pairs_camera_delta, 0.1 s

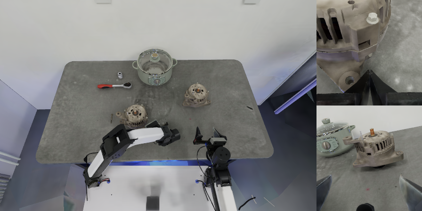R 248 123 887, -13 -76 64, 96 6 27, 88. L -50 123 1001, -44 -28 85, 83 -49 27, 0. Camera 979, 1 -50 -86

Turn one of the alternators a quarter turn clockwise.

R: position x=+0 y=+0 z=+0 | L: position x=-22 y=+19 z=-12 rotation rx=-0.2 ry=+2.2 rz=+8.0
